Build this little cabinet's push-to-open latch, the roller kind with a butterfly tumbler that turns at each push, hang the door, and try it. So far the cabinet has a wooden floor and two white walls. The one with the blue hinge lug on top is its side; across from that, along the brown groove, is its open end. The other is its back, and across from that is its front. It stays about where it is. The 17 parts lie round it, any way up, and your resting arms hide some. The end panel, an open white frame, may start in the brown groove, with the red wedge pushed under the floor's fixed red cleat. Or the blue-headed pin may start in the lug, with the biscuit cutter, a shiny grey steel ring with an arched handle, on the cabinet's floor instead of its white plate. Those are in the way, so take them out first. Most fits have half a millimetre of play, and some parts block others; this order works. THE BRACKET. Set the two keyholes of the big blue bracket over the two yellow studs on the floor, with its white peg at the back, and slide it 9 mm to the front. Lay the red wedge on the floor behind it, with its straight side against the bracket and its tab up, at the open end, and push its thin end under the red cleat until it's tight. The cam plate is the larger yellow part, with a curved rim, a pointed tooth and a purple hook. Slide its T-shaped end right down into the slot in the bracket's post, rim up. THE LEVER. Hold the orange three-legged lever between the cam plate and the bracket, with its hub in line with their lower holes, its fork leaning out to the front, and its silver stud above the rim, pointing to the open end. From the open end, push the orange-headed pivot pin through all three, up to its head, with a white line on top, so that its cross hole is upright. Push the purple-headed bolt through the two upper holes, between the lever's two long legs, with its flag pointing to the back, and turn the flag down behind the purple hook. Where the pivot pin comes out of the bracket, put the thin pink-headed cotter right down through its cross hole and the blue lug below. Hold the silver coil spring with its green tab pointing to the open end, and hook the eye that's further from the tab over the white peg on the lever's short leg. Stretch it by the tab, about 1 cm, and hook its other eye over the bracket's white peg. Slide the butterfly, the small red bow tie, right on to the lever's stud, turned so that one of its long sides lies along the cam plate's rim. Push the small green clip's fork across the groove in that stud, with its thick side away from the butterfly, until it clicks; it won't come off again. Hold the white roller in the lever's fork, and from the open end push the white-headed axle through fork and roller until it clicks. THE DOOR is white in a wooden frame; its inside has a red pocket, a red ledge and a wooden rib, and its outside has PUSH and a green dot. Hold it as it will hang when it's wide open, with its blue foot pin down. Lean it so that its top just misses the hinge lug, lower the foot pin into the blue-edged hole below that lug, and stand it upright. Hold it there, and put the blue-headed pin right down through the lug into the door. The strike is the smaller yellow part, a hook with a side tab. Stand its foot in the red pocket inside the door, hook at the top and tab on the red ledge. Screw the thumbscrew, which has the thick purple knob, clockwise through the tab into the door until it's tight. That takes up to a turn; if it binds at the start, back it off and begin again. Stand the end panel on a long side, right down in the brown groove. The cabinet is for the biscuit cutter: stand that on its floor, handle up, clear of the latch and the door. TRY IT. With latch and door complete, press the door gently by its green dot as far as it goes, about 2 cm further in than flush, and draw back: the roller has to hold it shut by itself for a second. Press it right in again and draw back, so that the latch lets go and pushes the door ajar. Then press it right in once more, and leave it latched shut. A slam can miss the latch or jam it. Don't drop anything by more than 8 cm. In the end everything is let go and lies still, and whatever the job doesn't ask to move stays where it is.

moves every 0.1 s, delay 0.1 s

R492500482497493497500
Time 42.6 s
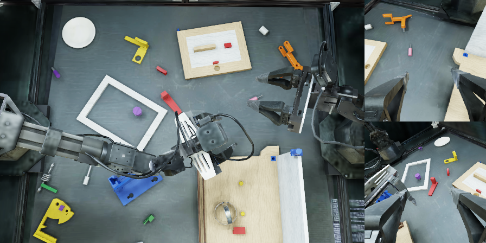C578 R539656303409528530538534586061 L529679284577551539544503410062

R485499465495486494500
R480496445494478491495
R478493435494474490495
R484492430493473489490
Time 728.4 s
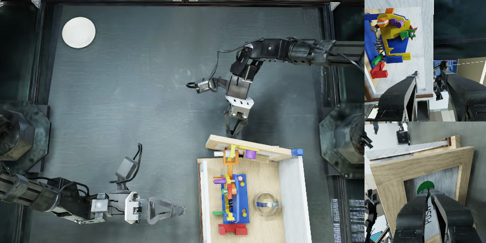C578 R532686277478549416514587547000 L504672239600496503496400501032

R495499487500495501500
R495499487499495500500
R495499487499495500500
R495499486499494500500
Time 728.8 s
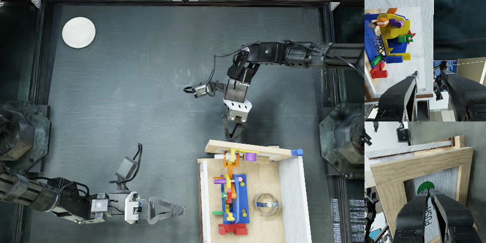C578 R531686275480549415512587547000 L504672239600496503496400501032

R495499485500494501500
R496499485500494501500
R496499485500494501500
R497499486500495501500
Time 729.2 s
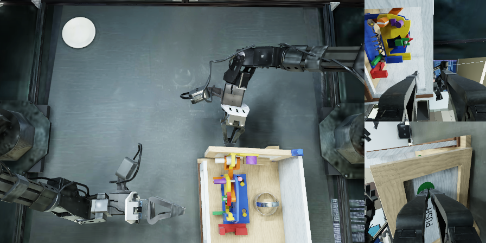C578 R530686272484549414510587548000 L504672239600496503496400501032

R497500486499495500500
R497500486499495500500
R497499487499495500500
R498499487500495500500
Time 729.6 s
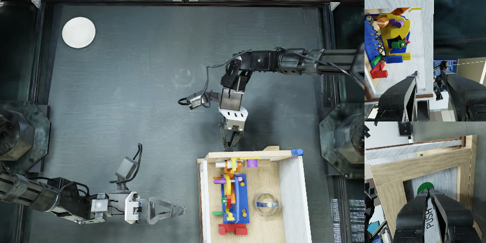C578 R530686270487549414508587548000 L504672239600496503496400501032

R498499487500495501500
R499499488500495501500
R499499488500495501500
R499499488499495501500
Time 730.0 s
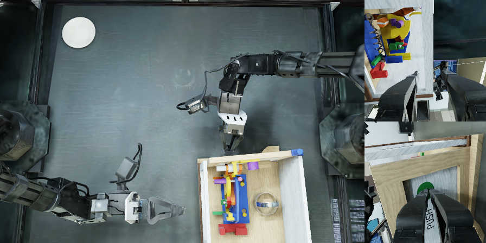C578 R530686268489549413507587548000 L504672239600496503496400501032

R499499487499495501500
R499499487499495501500
R499499487500495501500
R499499487500495501500
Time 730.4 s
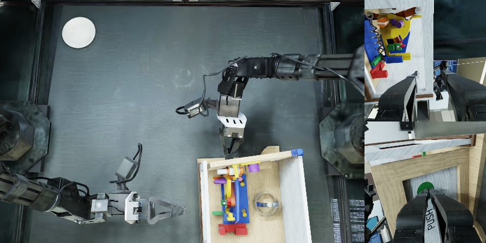C578 R531686266492549413506587548000 L504672239600496503496400501032

R500500487499494501500
R500499487499494500500
R500499487500494501500
R500499487500495501500
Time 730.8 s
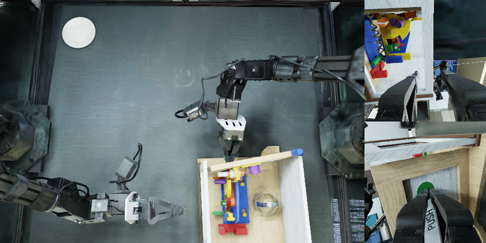C578 R531686265494549413505587549000 L504672239600496503496400501032

R500499488500496501500
R500499488499496501500
R500499488500496501500
R500499488500496501500
R500500488499496500500
R500499488500496501500
R500499487499496501500
R499499490499497501500
R499499492499498501500
R499499495500499501500
R498499497
R498499499499500501500
R498499501499501500500
R498499503499502501500
R498499504499503501500
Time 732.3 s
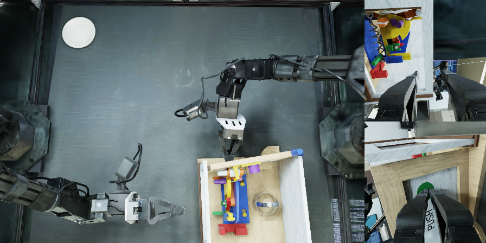C578 R531686266493549413505587549000 L504672239600496503496400501032

R498499505
R498499505500502501500
R498499504500502501500
R498499504500502501500
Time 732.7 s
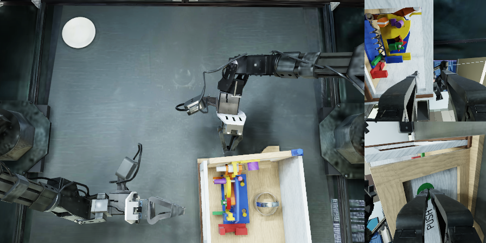C578 R530686268490549413507587548000 L504672239600496503496400501032

R499498504500502501500
R500498505500502501500
R500498505500503501500
R500498505500503501500
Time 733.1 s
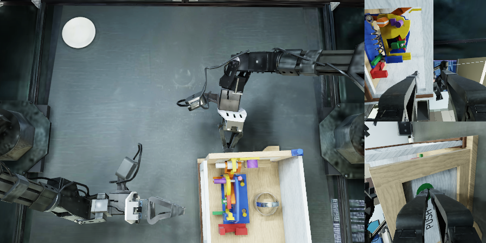C578 R530686270487549414509587548000 L504672239600496503496400501032

R500498507500503501500
R500497507500503501500
R500498508500503501500
R500498508500503501500
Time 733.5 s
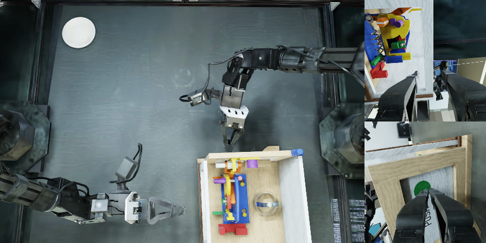C578 R531686272484549414511587547000 L504672239600496503496400501032

R500498507500503502500
R500498507500503502500
R500498507500503501500
R500498507
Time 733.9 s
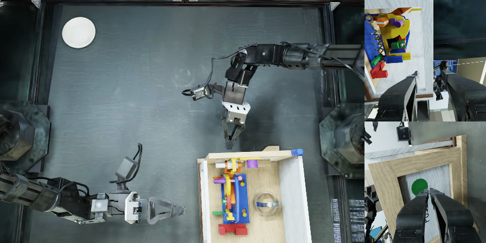C578 R531686275481549415513587547000 L504672239600496503496400501032

R500498504
R500498501
R499498500
R499498500
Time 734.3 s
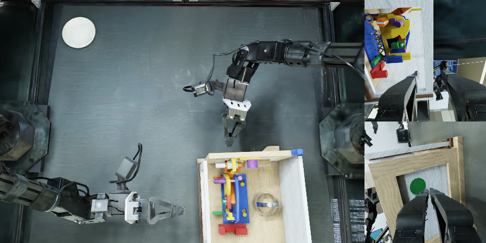C578 R531686276480548415513587547000 L504672239600496503496400501032

hold
R499498500
R499498500
R499498500
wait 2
R501492507500501501514
R503486514501501501512
R504482520501501501520
R504482522500500500513
R504482522500500500519
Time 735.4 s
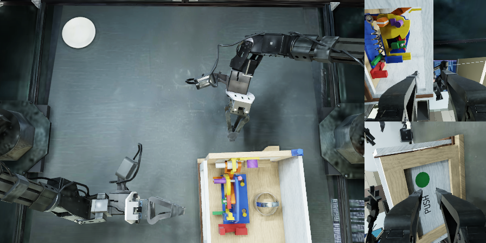C578 R532681280479548415512588547020 L504672239600496503496400501032

R504482522500500500513
R503488514501500500507
R501494507
R499499502
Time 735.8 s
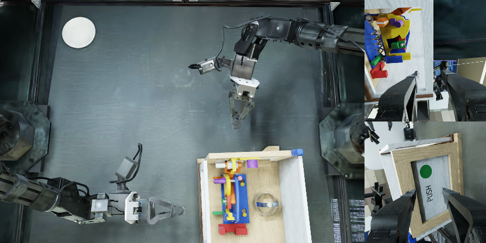C578 R534676287479548415512588547036 L504672239600496503496400501032

hold
hold
hold
hold
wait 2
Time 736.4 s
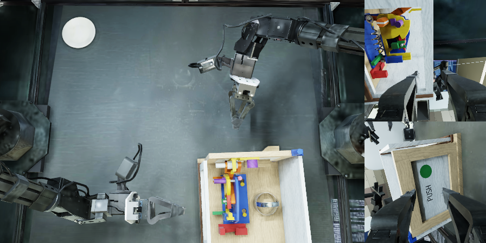C578 R533676287479549415512587547036 L504672239600496503496400501032

hold
hold
hold
hold
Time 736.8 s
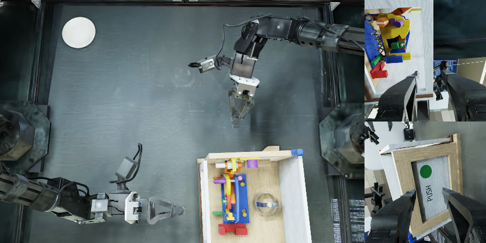C578 R533676287479549415512587547036 L504672239600496503496400501032

hold
hold
hold
hold
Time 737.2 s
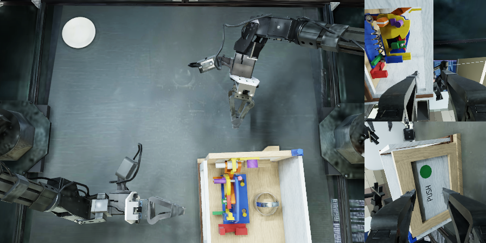C578 R533676287479549415512587547036 L504672239600496503496400501032

hold
hold
hold
hold
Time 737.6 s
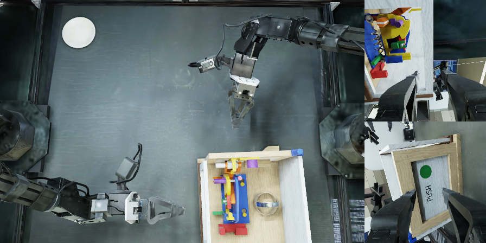C578 R533676287479549415512587547036 L504672239600496503496400501032

done
